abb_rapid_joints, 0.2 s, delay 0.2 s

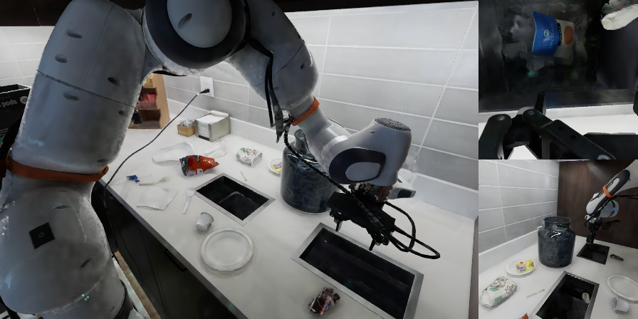R joints -1 31 -23 -112 21 140 -38, 571 -244 54, 2 1 -100, 0 100 1, 88. Camera 25 -359 570, 60 63 -49, 72 -70 -1
MoveAbsJ [-1.5,31.0,-22.7,-111.7,21.3,140.4,-38.0], vmax, fine, tool0;
g_MoveTo 88.0;

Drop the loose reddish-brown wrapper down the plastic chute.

MoveAbsJ [2.0,12.0,-31.3,-134.5,12.2,144.8,-34.0], vmax, fine, tool0;
g_MoveTo 68.1;
